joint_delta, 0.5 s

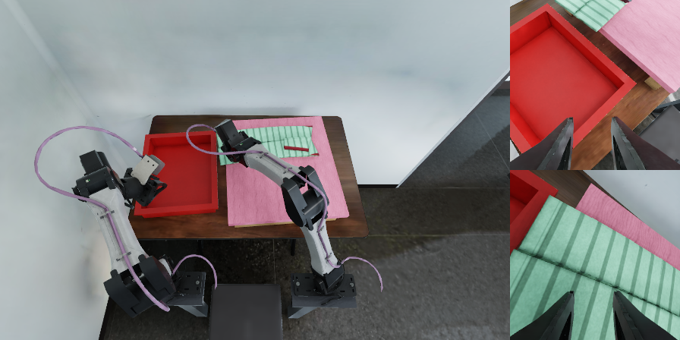R joints 40 123 102 -28 25 -9, 480 51 166, 73 4 -69, 44 -79 42, 29. L joints 33 65 69 -76 41 63, 239 271 272, 55 -43 -72, -61 -79 1, 30. Camera -169 -3 1009, 53 -1 -85, 1 -100 2

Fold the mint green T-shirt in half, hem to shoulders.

R567578583528621671501 L500500500500500500501
